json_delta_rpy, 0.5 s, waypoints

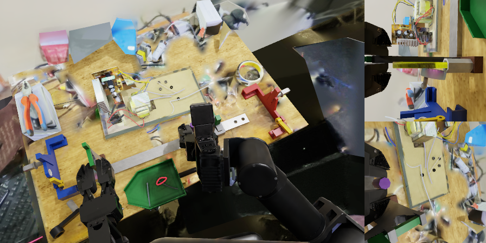R 449 -71 96, 70 -3 -71, -7 -100 -2, 19. L 373 210 153, 93 16 -34, -17 99 0, 12. Camera 157 24 823, 40 -9 -91, -21 -98 0

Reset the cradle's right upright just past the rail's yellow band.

{"right": {"position": {"x": 10.3, "y": -46.7, "z": 1.4}, "rotation": {"roll": -1.0, "pitch": -0.6, "yaw": -1.5}, "grip": 0.00}, "left": {"rotation": {"roll": 0.2, "pitch": 0.2, "yaw": 0.4}, "grip": 0.00}}
